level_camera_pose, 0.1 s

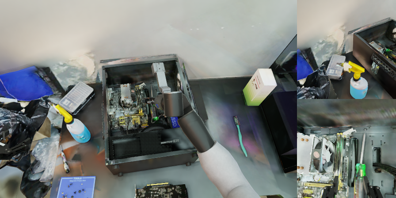R 11 758 437, -26 82 50, 96 19 18, 46. L -401 583 203, 28 58 77, 94 2 -35, 70. Camera 878, 0 86 50, 100 0 0
R503690359474582550596519518046 L400646301528558577594502465070

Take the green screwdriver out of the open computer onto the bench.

R505693359480586546598515516046
